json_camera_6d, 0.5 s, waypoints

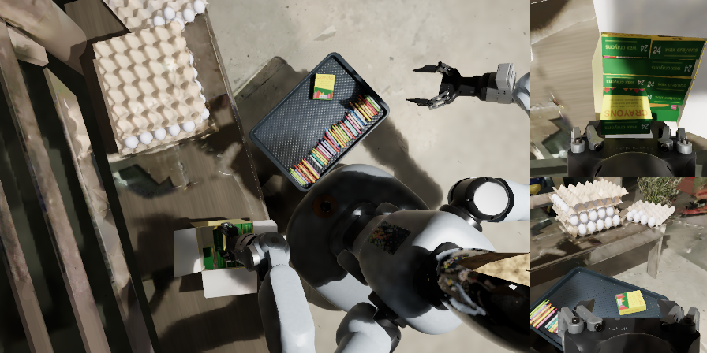R 414 -259 1012, -80 -17 58, 25 -96 7, 85. L -139 192 1075, -51 5 86, 10 99 0, 66. Camera 1242, 0 -5 -100
{"right": {"position": [0.414, -0.259, 1.012], "rotation": [-0.547, -0.200, -0.813, 0.255, -0.965, 0.066], "gripper": 0.085}, "left": {"position": [-0.139, 0.192, 1.075], "rotation": [0.857, -0.089, 0.508, 0.102, 0.995, 0.001], "gripper": 0.066}}

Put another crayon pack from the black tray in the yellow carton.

{"right": {"position": [0.414, -0.259, 1.012], "rotation": [-0.548, -0.200, -0.812, 0.256, -0.964, 0.065], "gripper": 0.086}, "left": {"position": [-0.141, 0.191, 1.107], "rotation": [0.871, -0.069, 0.487, 0.102, 0.994, -0.040], "gripper": 0.050}}
